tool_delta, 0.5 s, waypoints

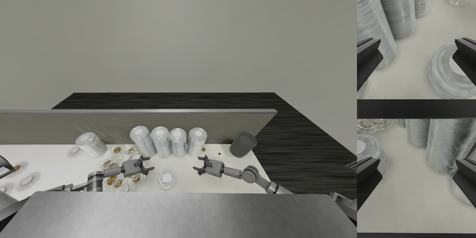R 137 795 307, -67 59 44, 52 -4 85, 74. L -211 797 307, 69 59 42, 50 3 -86, 74. Base. Camera 1042, 0 71 71, 100 0 0

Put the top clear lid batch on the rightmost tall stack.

R486357632547485464500 L415577543453485538500 B500500500
